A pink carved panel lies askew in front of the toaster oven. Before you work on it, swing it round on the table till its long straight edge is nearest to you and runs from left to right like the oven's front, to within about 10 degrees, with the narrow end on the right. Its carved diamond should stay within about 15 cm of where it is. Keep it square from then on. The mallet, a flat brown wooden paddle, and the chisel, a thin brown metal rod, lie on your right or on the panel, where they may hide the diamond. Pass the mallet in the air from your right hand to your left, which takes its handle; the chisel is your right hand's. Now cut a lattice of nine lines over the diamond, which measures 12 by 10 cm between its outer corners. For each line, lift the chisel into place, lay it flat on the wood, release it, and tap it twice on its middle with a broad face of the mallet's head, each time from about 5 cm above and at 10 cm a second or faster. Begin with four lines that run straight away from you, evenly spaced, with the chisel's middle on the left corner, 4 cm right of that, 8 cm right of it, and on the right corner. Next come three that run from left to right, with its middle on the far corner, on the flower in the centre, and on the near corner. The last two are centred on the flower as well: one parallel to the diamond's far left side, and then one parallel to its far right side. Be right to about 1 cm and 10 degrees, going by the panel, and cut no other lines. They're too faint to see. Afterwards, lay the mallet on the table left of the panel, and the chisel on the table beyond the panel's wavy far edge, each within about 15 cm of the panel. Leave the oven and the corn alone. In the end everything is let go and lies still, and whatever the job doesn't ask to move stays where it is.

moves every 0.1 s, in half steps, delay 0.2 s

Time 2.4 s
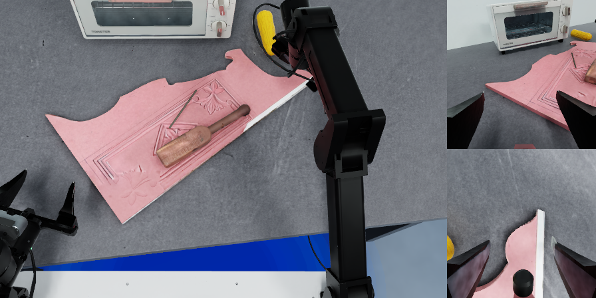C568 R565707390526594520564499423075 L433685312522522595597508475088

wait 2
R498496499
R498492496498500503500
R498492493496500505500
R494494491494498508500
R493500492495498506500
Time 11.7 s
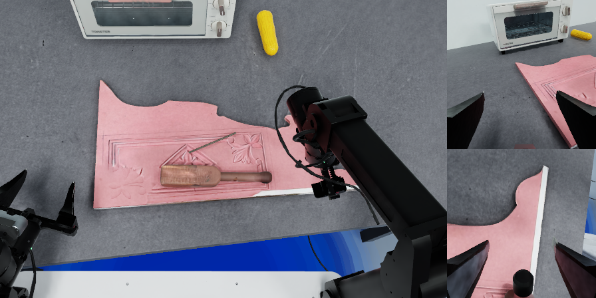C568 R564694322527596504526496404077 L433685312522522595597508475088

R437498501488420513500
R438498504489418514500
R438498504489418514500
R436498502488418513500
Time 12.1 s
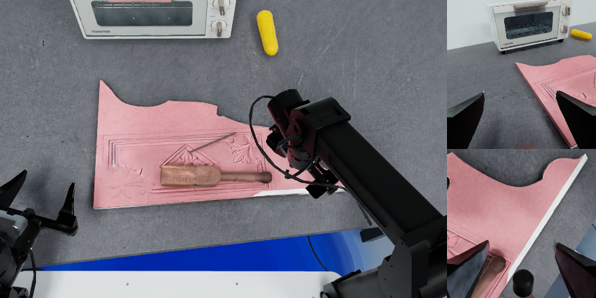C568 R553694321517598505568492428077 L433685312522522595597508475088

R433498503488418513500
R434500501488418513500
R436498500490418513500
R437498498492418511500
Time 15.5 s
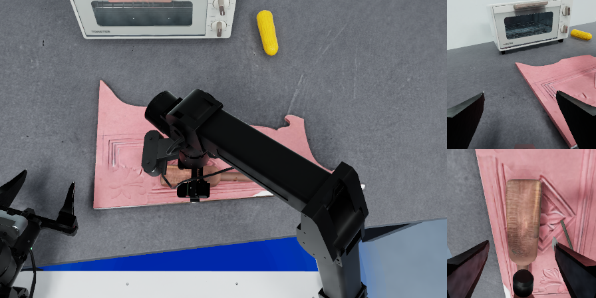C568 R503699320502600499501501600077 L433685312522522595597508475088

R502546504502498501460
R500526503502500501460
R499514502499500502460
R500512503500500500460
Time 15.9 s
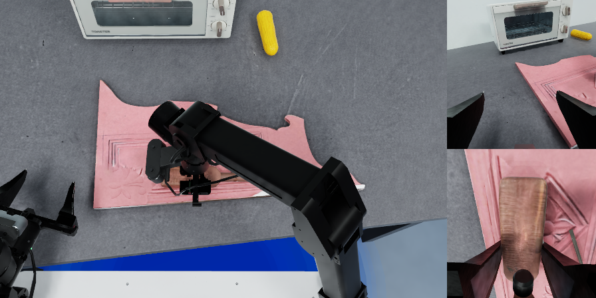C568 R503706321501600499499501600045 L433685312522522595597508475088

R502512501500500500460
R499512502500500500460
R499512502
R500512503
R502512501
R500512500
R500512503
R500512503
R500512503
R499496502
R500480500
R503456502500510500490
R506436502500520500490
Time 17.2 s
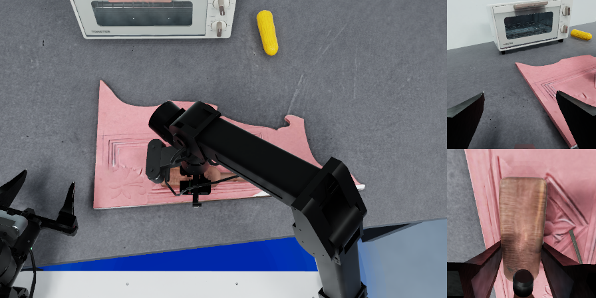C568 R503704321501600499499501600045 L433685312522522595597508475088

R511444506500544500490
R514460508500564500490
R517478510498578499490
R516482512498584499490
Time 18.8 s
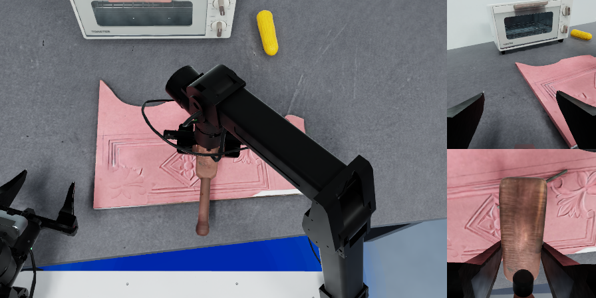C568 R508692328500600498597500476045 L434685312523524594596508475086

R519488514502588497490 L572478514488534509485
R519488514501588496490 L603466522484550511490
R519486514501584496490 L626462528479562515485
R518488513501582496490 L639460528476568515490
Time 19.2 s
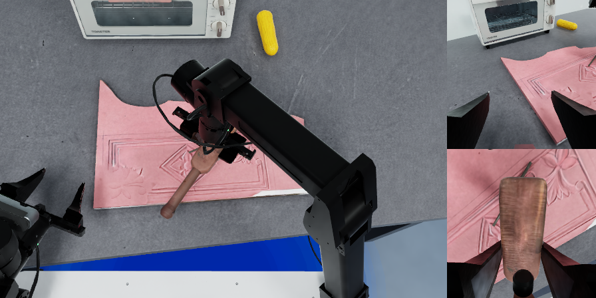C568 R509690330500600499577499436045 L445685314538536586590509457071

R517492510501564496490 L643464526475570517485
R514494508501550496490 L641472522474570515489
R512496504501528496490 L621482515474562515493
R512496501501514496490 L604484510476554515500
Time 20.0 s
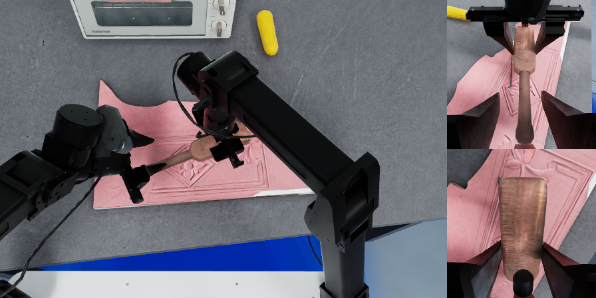C568 R510689333500600499541499409045 L485676322571562532542499409051

R509498502 L504498498
R506498502
R503498502
hold
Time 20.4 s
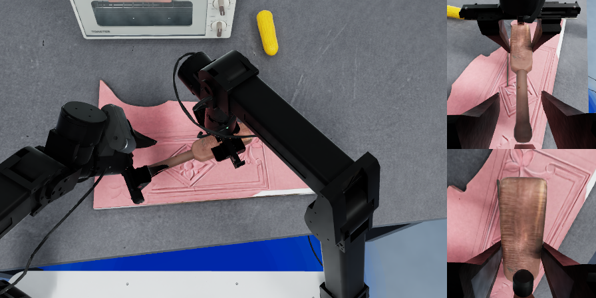C568 R511689333501600499541498409045 L486676322571563531541499409051

hold
hold
hold
hold
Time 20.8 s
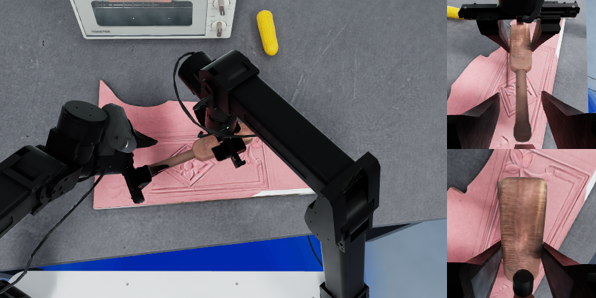C568 R512689333501600499541499409045 L486676321571563530540499408051

L508512503
L517522508
L534544518
L545560526501496498500
L546562529501494498500
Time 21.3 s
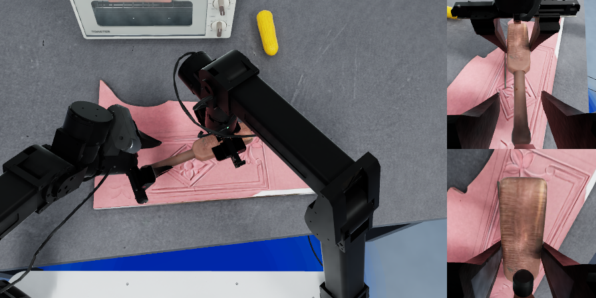C568 R512689333501600499541499409045 L489680322572563529538499408051

L543550529501494498500
L532532524501494498500
L522520517
L510502513504496498460
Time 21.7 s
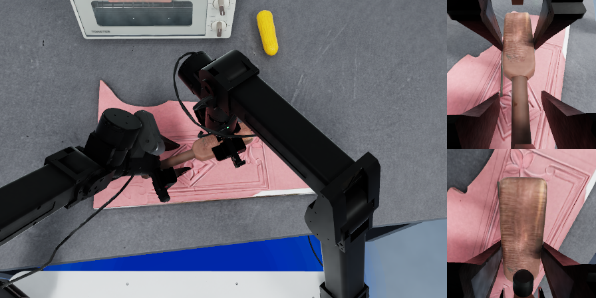C568 R512689333501600499541499409045 L497691326571564529539498408051

L503500510503496500460
L500500507503496500463
L499500504500498500480
L499500504500498500480
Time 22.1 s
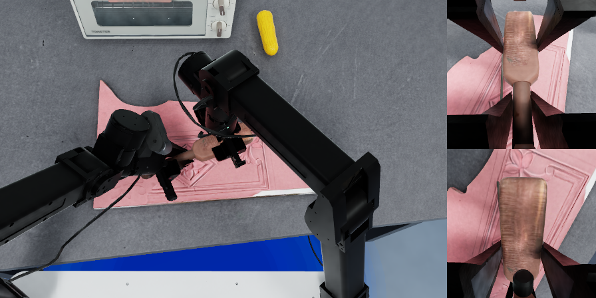C568 R512689333502600499541498409045 L499692327571563530540498408021

L499500504500498500480
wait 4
R498498499500500500526
R498498499500500500526
R498484499500500500522
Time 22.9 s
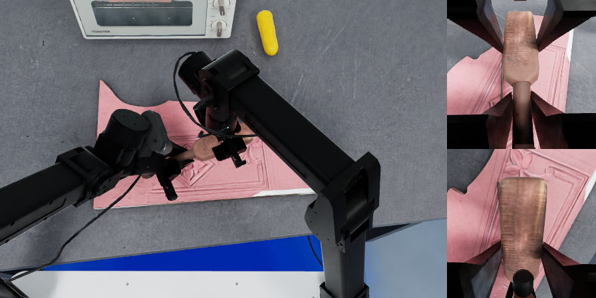C568 R512689333502600499540499409047 L499692327571563530540499408021

R502472497500500500505 L501492498
R502462497 L479492495502504497490
R505460494 L454494491501506498490
R505474494 L416496485502510501490
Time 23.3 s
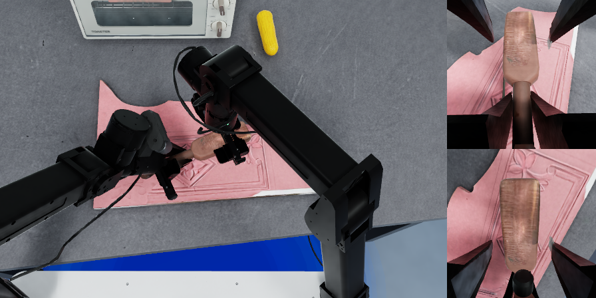C568 R511683334500600501540501408069 L497693328570564531542498409021

R505492494495500496500 L391500479502514501490
R504504495495500496500 L377502474499516502490
R502506497 L380502471499518502490
R501526508497498498469 L381502466499518502490
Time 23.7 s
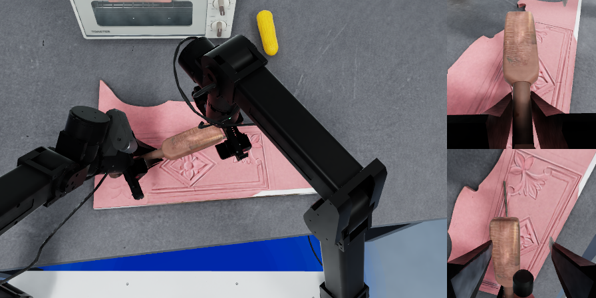C568 R511679333500600501540501408069 L474693327569566529540499408021

R500544520497498498469 L382502465498520499490
R498578536497498498476 L383502463498520499490
R498602546498496499492 L386496465500522497490
R497598538 L389496465498522496490
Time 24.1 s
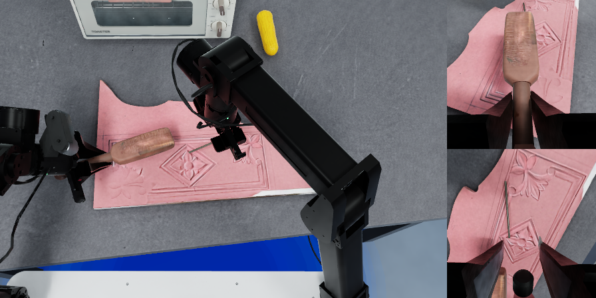C568 R511685336501600500540500408038 L451694324568569526536499407021

R497580528 L393494463499520494490
R498546513 L416492465499518492490
R500528507 L437490471500514490490
R502514501 L472490477499510492490
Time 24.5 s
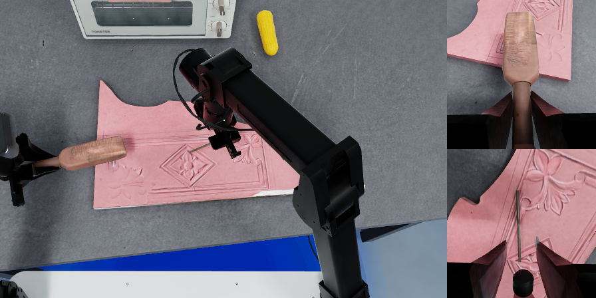C568 R511700342501600500540500409035 L428695321568570520529500404021

R503510500 L496490482497506490490
R504510498 L514490485497504490490
R504510498 L514490488496502489490
R504510498 L514490488496500489490
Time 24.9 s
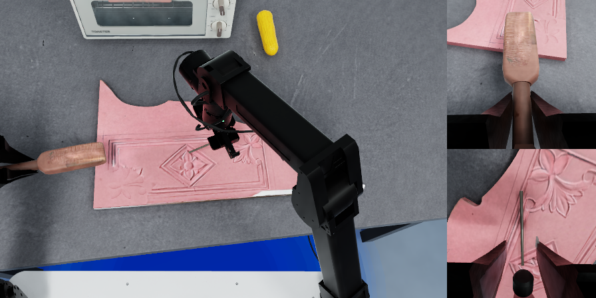C568 R510700342500600501541500409035 L422695320568571518525501403021

R502506497 L514490488496500489490
L514490488496500489490
L514490491497500490490
L511492496498500493490
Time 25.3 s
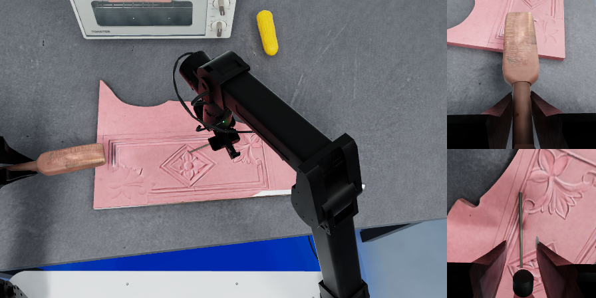C568 R511701342501600500541499409035 L423694319570569517524499403021

L507496498
L503498500
hold
hold
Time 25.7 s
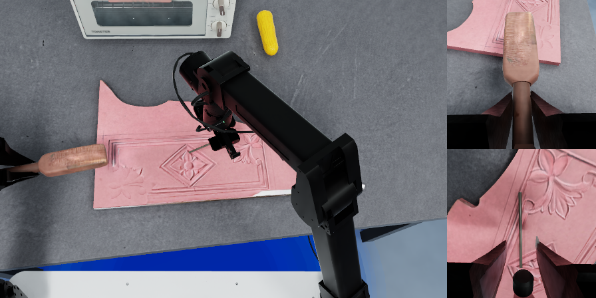C568 R511701342501600500541499409035 L424694318571568517524498403021

hold
R500506500500500500488
R497512500500498500488
R496510502500498500492
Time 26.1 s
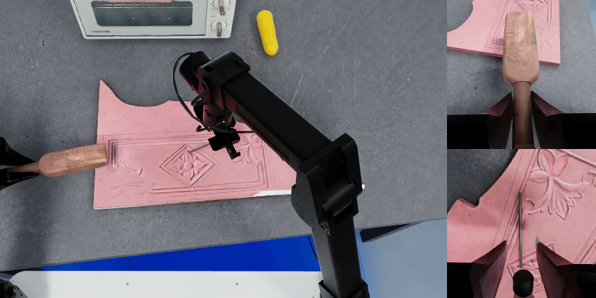C568 R511702342501600499541499409030 L424694318572568516524498403021

R496510502
R494512501500496500500
R494508501
R494510501
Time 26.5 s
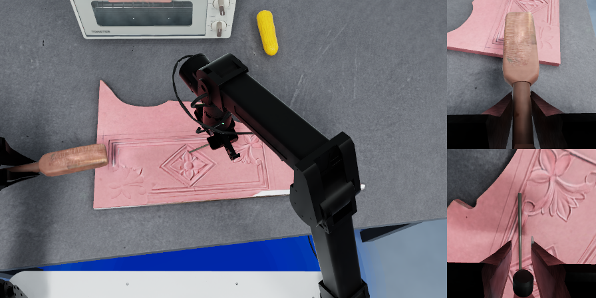C568 R511704342502600499542498409023 L424693318572568516524498403021

R496512502502496501500
R496510502
R496510502
R497510500
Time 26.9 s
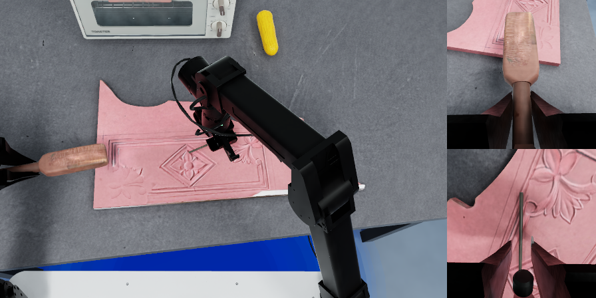C568 R510706342502600499544498410023 L424693318572568516524498403021

R497512500
R496512502
R496514502
R497512500
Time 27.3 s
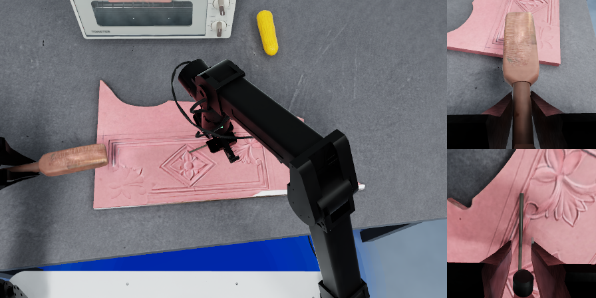C568 R510708342502600499544498410023 L424693318572568516524498403021

R500500500
hold
R500500500
R500498500
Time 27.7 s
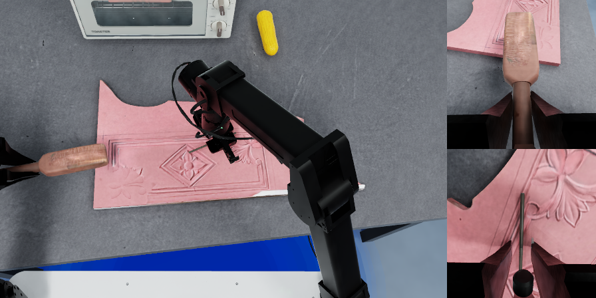C568 R510708342501600499544499410023 L424693318572568516524498403021

hold
R500498500500500500478
R500498500500500500478
R500500500500500500490
hold
R500494500
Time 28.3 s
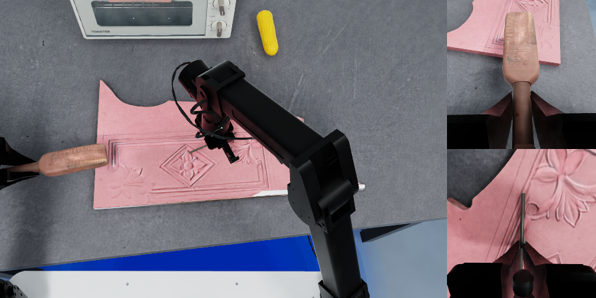C568 R510708342502600499545499410004 L424693318572568516524498403021

R498488499
R489466494500494500497
R479448492500488500497
R464452481500466500497
R457466473498448499497
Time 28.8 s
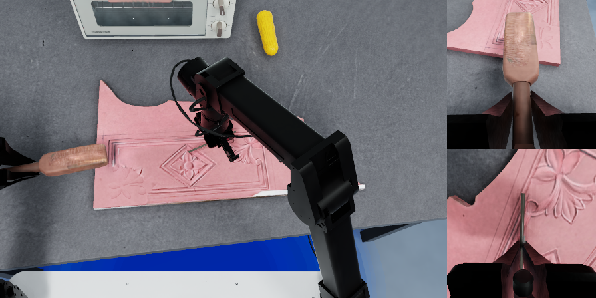C568 R508703341501600500547499412004 L424693318572568516524498403021

R451486469498432499497
R449494472498424499497
R447498474500418500497
R447500474500416500497
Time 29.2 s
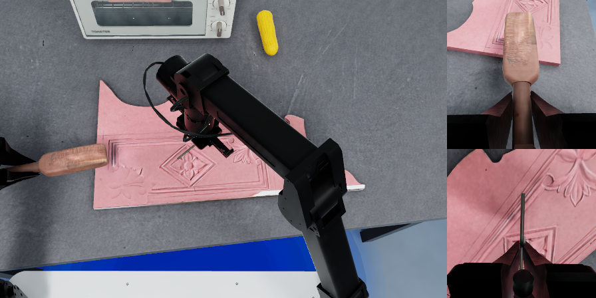C568 R500699336501600499577499436004 L424693318572568516524498403021

R447500474500416500497
R447500474500418500497
R449510475500430500497
R451518476500444500497
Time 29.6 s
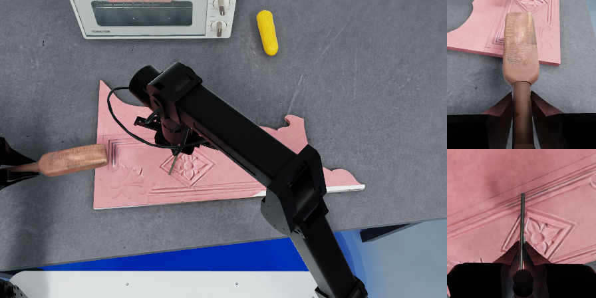C568 R490699331502600499598498482004 L424693318572568516524498403021

R462522484502466501497
R473520490502484501497
R484510498502494501497
R490506503
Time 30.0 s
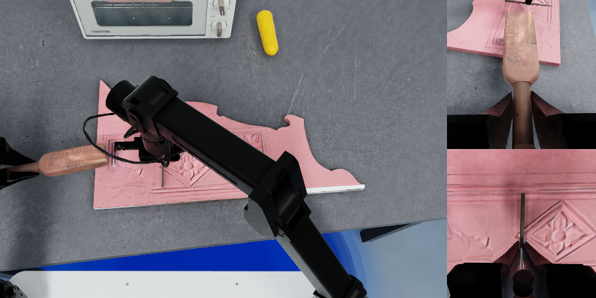C568 R483703327502600499600498508004 L424693318572568516524498403021

R495500504
R498498503
hold
R498500503
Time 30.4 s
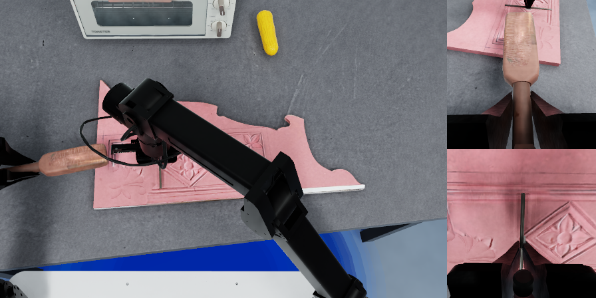C568 R483704327502600499600498508004 L424693318572568516524498403021

R498504499
R500510497
R500512497
R497508498502498504497
R496508499
R494508501
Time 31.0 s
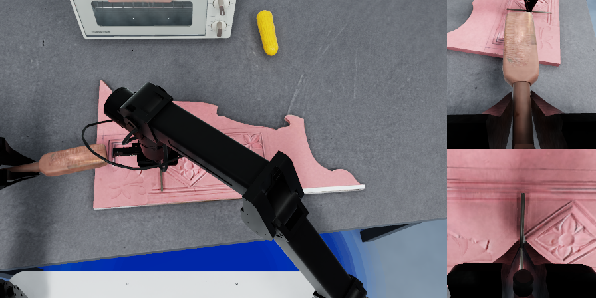C568 R483707326503600498600497509004 L424693318572568516524498403021

R494506501
R497508500
R497514500
R500500500
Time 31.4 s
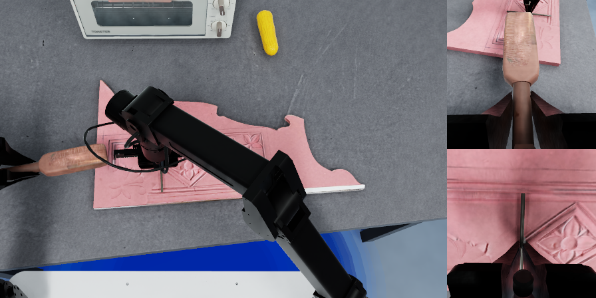C568 R483708326502600499600499509004 L424693318572568516524498403021

R500500500
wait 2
R500498500500500500521
R500496500500500500521
R500472500500500500516
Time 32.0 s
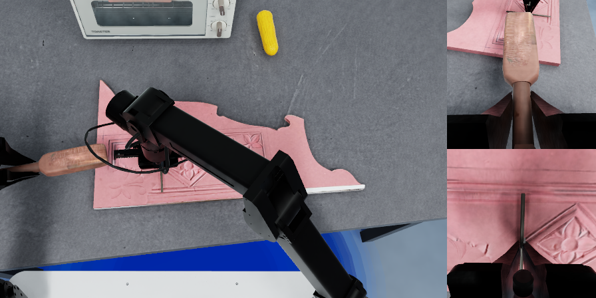C568 R483708326501600500600499509008 L424693318572568516524498403021

R498448499
R500460500
R502486497
R504500495
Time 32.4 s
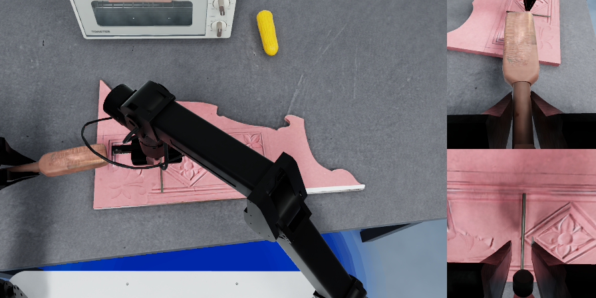C568 R482701327500600501600500509023 L424693318572568516524498403021

hold
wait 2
R545488503 L552504501500498503490
R591476508 L602508503500498507490
R623460519 L647510510
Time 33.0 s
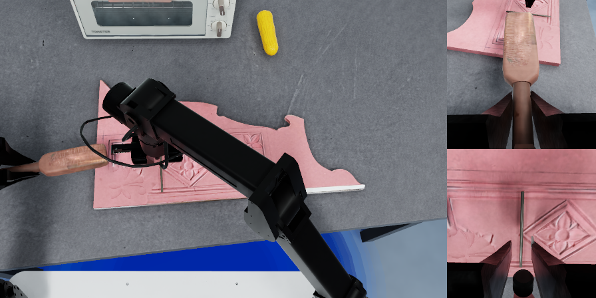C568 R488701325503600498599497510023 L430694318571569515523498403021

R628456525505500504500 L661514517499492502490
R595470516 L616490519500490500490
R560480510 L559462521502488501490
R524490505 L515522521502490507490
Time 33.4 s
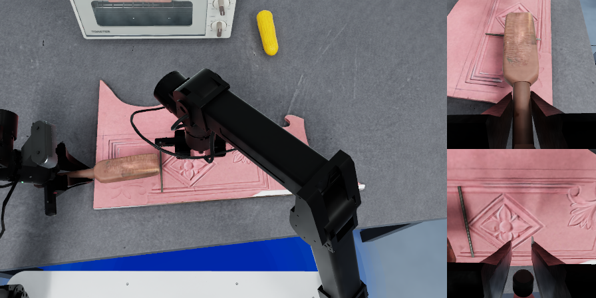C568 R509695328502600498600498508023 L455695317570570512521496402021

R508492503 L504596515503494510490
R499496502 L494592511502496511490
R499496502 L494534518508496506490
R498494503 L495472521512496504490
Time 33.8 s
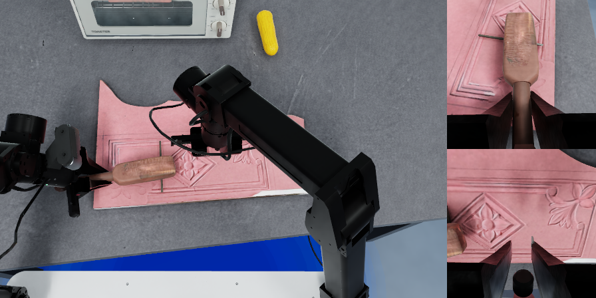C568 R512694328502600498600498509023 L457705317568573512524494403021

R498494503 L494444515508498503490
R499496502 L496422515506498502490
R499496502 L497422510
L496510505502498507490
